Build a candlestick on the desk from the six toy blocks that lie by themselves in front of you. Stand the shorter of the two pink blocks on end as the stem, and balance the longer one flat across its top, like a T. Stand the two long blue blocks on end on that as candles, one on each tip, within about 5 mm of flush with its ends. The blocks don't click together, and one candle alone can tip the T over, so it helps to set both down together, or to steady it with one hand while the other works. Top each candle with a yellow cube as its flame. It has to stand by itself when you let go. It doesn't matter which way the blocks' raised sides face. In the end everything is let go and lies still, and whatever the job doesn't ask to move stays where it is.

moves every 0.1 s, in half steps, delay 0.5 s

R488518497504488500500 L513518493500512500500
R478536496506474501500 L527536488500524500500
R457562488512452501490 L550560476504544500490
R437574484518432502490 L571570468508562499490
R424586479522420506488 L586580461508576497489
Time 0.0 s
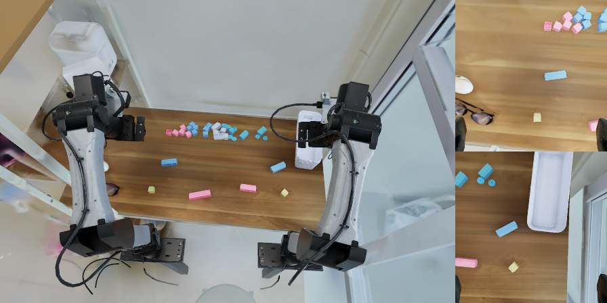C560 R563656353503588548600499496098 L425657360501589545600500497098

R419590481521414508493 L590584462508582497493
R419592481521410510490 L592588462506584497490
R417590483523408512493 L592586462506584497493
R417586483525408516489 L591584464508584495490
R415584481527408518492 L590586462509584493493
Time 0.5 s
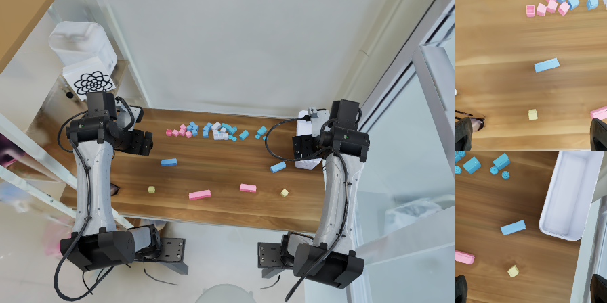C560 R557671352490585552597498523085 L432672355511590542597500474086

R417584483524410522490 L590586460509584493490
R417588483522410524493 L590586458509584493492
R421582483522414526491 L586582459509580493490
R421576481522416526494 L582582461505576492494
R435554484520432524495 L565564468503562492494
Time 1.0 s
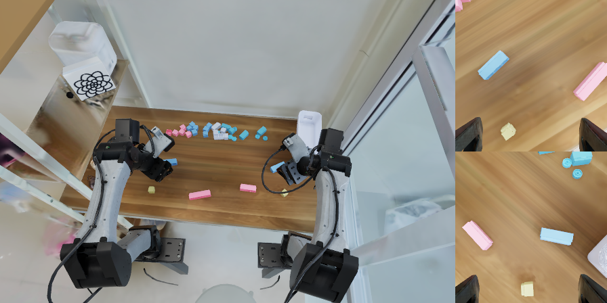C560 R543696348454578542568501573066 L450696347533590528569497428068

R449538490520446520500 L553546472503550492500
R466512495519468516500 L533520485505532492500
R478500498515482511500 L523504490503520492500
R484492499509490509500 L516496495503512492500
R486492499505494508500 L514494497503510492500
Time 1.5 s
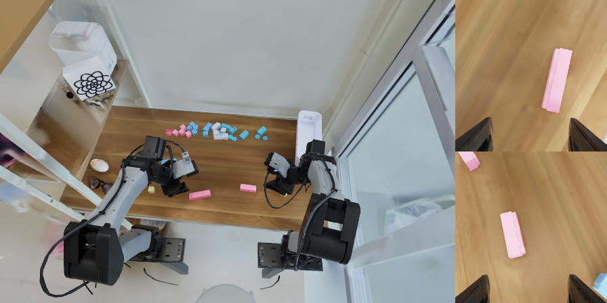C560 R532714345430570517529505596055 L463713340543590512532497405056

R488492499503496508500 L514494499503508492500
R488492499503498508500 L514496499503508494500
R490494499501498506500 L510496499503506494500
R494498497 L506498499
R496498500
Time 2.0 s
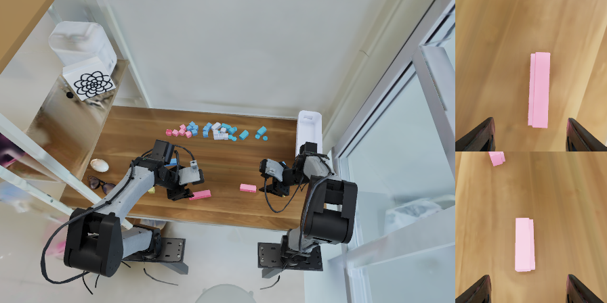C560 R529717344426566513516499599054 L465716338545589508522497402054

hold
hold
hold
hold
R494522499 L504518498
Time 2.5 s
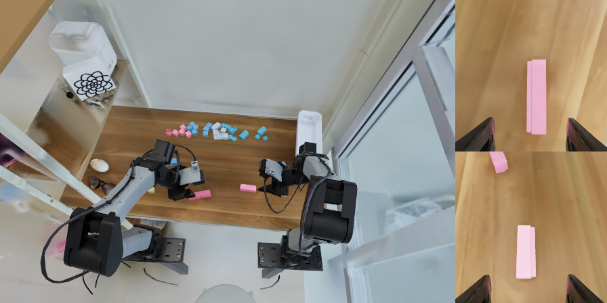C560 R527716344424564513515498599054 L467716338548588507518498402054

R488542497 L510538497
R478562494 L515562491
R472572494492502501500 L517576489492498503500
R476560494490502501500 L511566489490496505500
R483544492488504503500 L505550492492494505500
R492522497492504501500 L500526498496492504500
R496508500494504501500 L496514498496494504500
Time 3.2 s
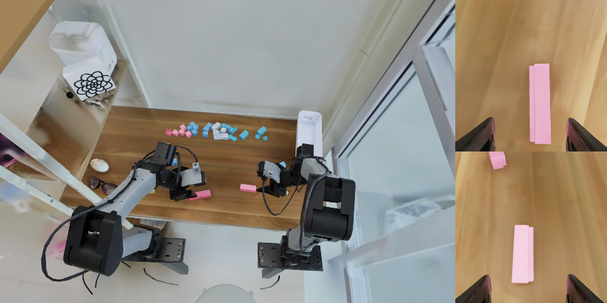C560 R526722345424564514513494599054 L469721339549586510516502401054

L496506498496494504500
L496504500498496504500
L496504500498496504500
L496504500498496504500
L496504500498496504500
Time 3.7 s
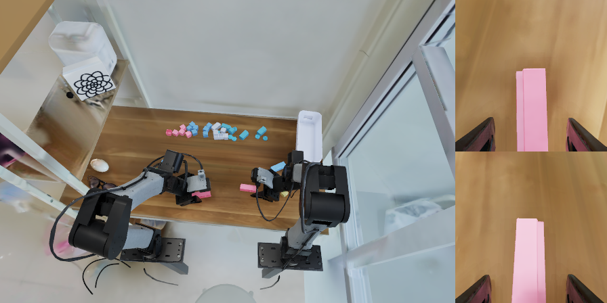C560 R522730344424563511513498599054 L471730338549587507516499401054

L498504500
hold
hold
hold
hold
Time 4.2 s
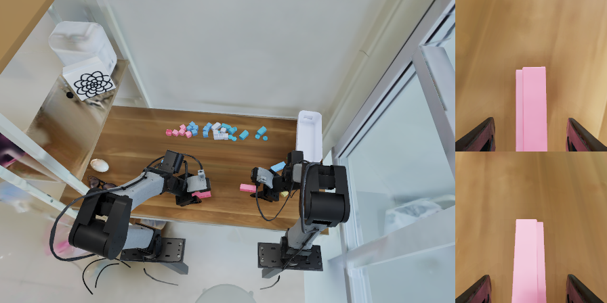C560 R522730344424563512514499599054 L471730338548587507517499402054

R500500500500500500460 L500500500500500500460
R500500500500500500460 L500500500500500500460
R500500500500500500480 L500500500500500500480
R500500500500500500494 L500500500500500500495
R500500500500500500495 L500498500500500500495
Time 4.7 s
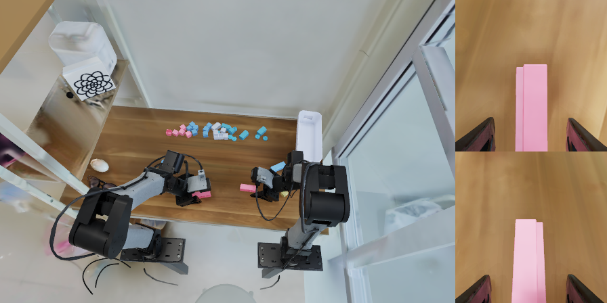C560 R522730344424563512514499599054 L471730338547588507518498402054

R500500500500500498495 L500500500500500500495
R500480500500508496505 L500496500500500500505
R502458502499516492500 L500492500
R499432508498538480500 L500486500
R499420514493558469500 L502478504
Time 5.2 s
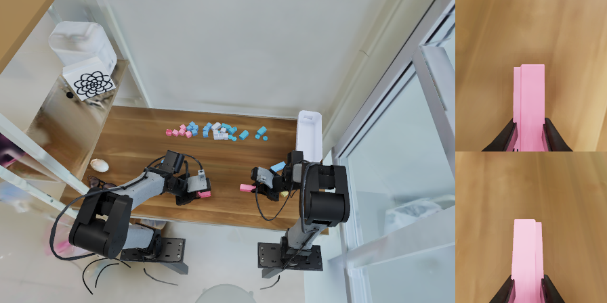C560 R522730344423563511514499599019 L471730338547588507518498402019

R499438516481576464500 L501468506
R506462521471590463500 L505458514506502499500
R512484523463600463500 L506446523510502497500
R517482536465606461500 L508438527512502495500
R518470552471608463500 L507436533512504495500
R517466556475608466500 L507438539512506495500
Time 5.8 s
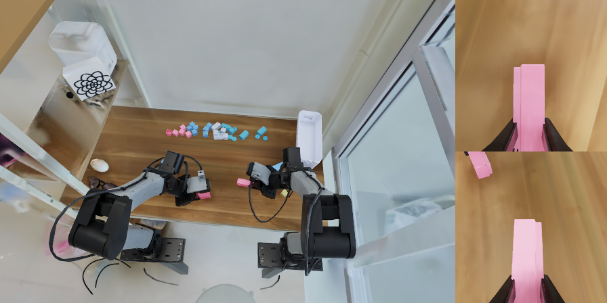C560 R517716345433569526530493595019 L470730335546589504518495402019

R518472552475606468500 L504440547512508495500
R514470551477604470500 L502444550510510495500
R508468551478602476500 L501452552510512495500
R502468550480600480500 L501456554508512495500
R498470546477598486500 L501458554508514495500
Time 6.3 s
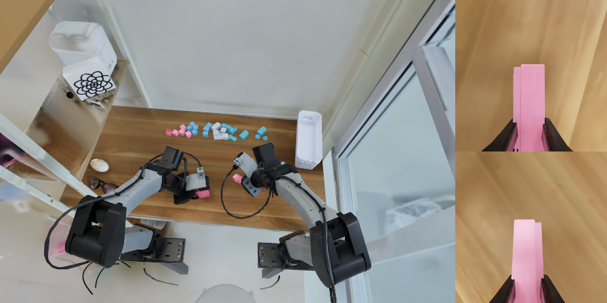C560 R513714345466590528572505569019 L470723336546589503518494402019

R494472546477594490500 L501460556509514493500
R490474541476592496500 L501462556511514493500
R487478539476590500500 L501464554511514493500
R483480535473590508500 L501464554510514495500
R483484535473592512500 L499464556508514495500
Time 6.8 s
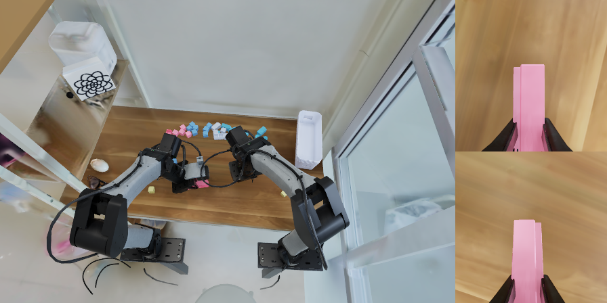C560 R511711349495599512598503517019 L469716344545589501514494401019

R481486532472590518500 L499466556509514493500
R477488530472590522500 L499468558509514493500
R477488528472588526500 L503468556509514493500
R476490526472588528500 L505468557509514493500
R476490526475586532500 L507472555509514493500
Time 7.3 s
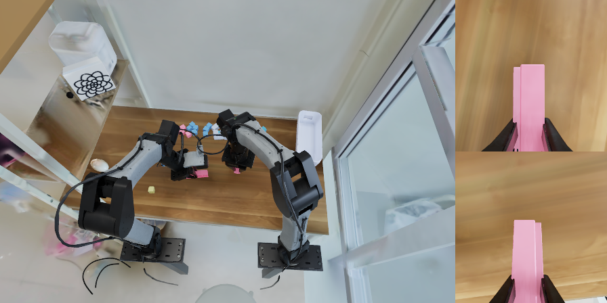C560 R506709354497599490593499464019 L469712353546589499507495400019

R473492530479586534500 L509476553508512495500
R476500520477586538500 L517484540508510495500
R479498514479586538500 L522490528508508495500
R483500513483582539500 L522494520506506495500
R485506511485578539500 L527496516506506495500
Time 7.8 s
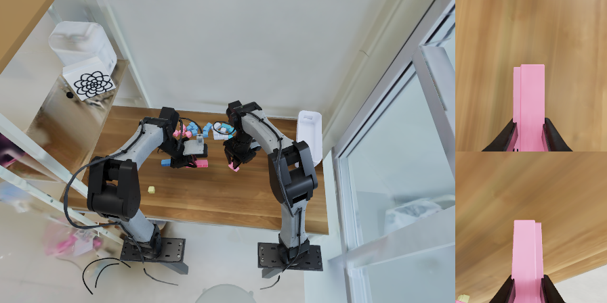C560 R501708360472594481561502420019 L469709362546589496500495400019

R496518502486556527500 L525494516506504495500
R505526492483536513500 L523492514506502495500
R508520497490520503500 L517494514505500494500
R510516505496512502500 L515494511
R512512505498506500500 L511494509
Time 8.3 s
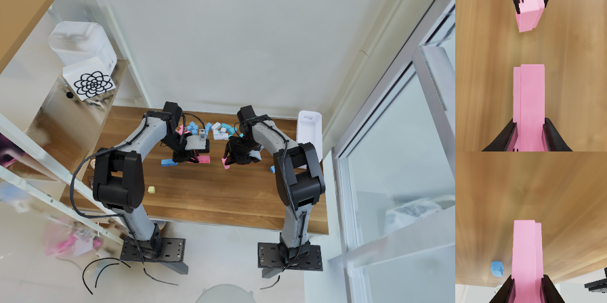C560 R495715366441581498513507401019 L471710365546589494497495400019

R512508505 L509494507
R512506505 L507494509
R514506505 L507494509
R514506505 L507494509
R513506507 L507494509
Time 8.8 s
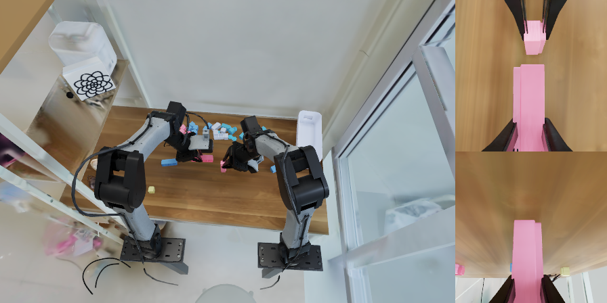C560 R494719364436577500500500400019 L474710366547588496496497400019

R512506505 L507494507
R508504503 L505494506
R506504501 L503494506
R504504500 L501494506
R504502500 L502494504
R504502502 L500496504
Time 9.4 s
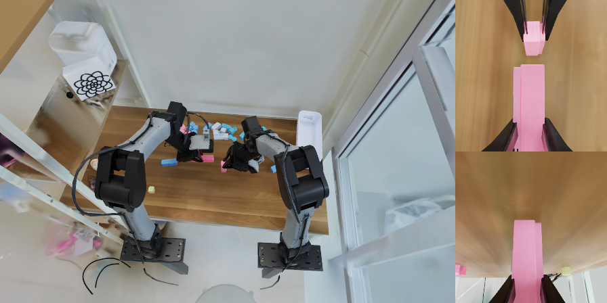C560 R494720365436577501498500400019 L474710366547588495496497400019

hold
hold
hold
hold
hold
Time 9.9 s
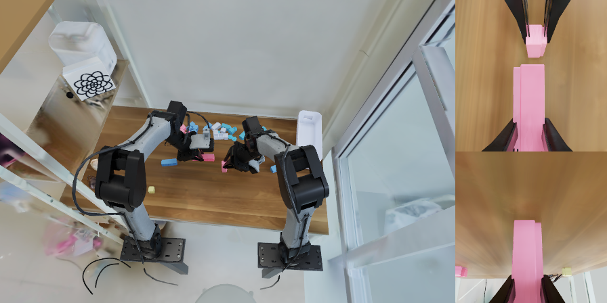C560 R495720365436577501498499400019 L475710367548587496496498400019

R500500500500500500535
R500500500500500500535
R500500500500500500518
hold
hold
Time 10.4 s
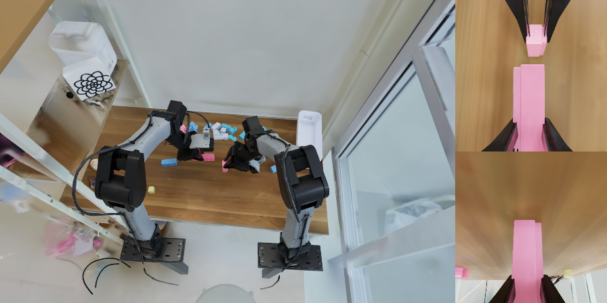C560 R495720365437577501498500400019 L475709367548587496496498400019

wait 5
R508488499 L506500499
R516476499 L512500497
R526456500 L526500496
R529436509508498501500 L539500495
R553424517516486479500 L549502496
R574422523520474460500 L552502497
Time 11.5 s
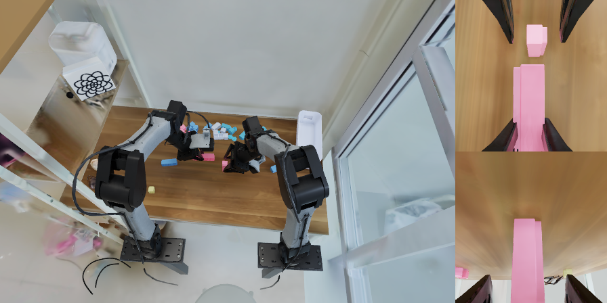C560 R495720365437577501498499400053 L475709367548587496496498400019

R588446528527464442500 L554504497
R594472530532458431500 L555504495
R596494524531458422500 L551508496498494504500
R599502521527458418500 L546512498498494504500
R599506519529458416500 L530520501498494504500
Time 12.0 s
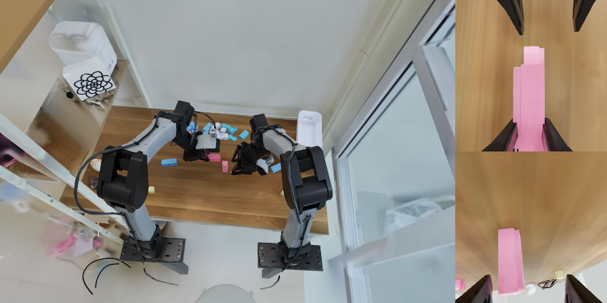C560 R505715361446584490499488401053 L483709366549587496494499400019

R599504519530458414500 L518524502
R597502514531460416500 L506524501
R595498510533462421500 L500524496
R579486511530468434500 L497524492
R565478510525476446500 L495528490
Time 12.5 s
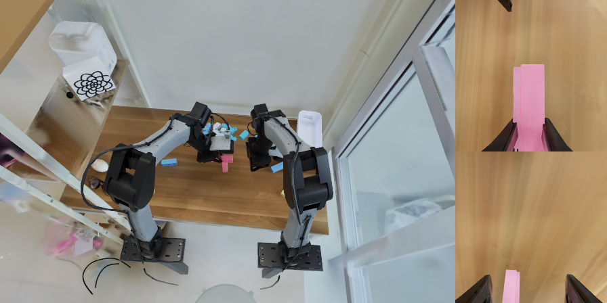C560 R523715363489599494520496402053 L493710365549587495494498400019

R541474512519484464500 L495528486495500506500
R521474510514490479500 L493528483495500506500
R507472511513492489500 L493526483495500506500
R501474508513494493500 L493524483495500506500
R499476508510494495500 L493524483495500506500
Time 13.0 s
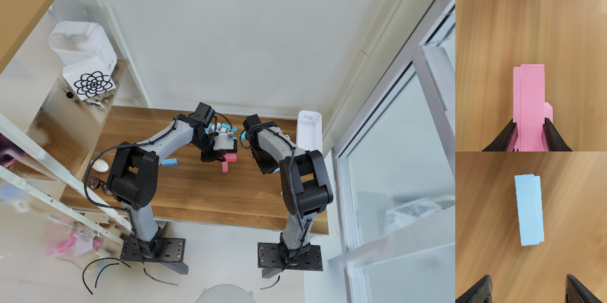C560 R538720363531594510539496408053 L495711367550586498496500400019

R497478508510496497500 L493522483495500506500
R497484506508496497500 L493518487
R500490504 L497510494
L498506498
hold
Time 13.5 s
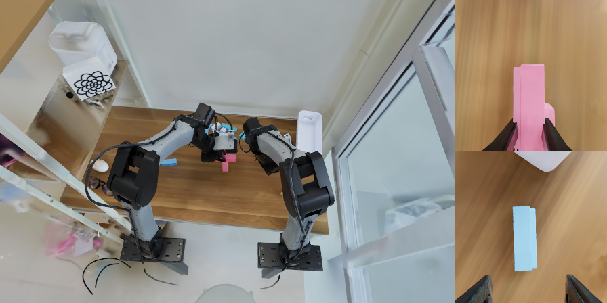C560 R541719363539591514542496409053 L495713367550587498496500400019

hold
hold
L500500500500500500535
L500500500500500500535
L500500500500500500520
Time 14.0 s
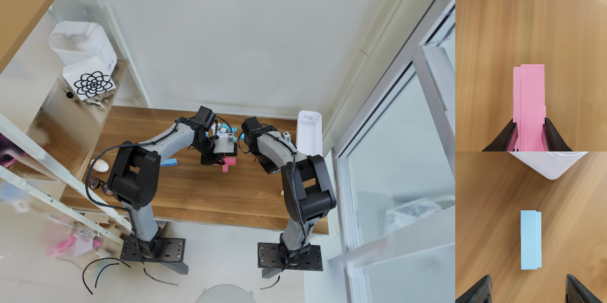C560 R541717364540590518544498410053 L494715365548588496496498400019

hold
hold
hold
L494488499
L488474501
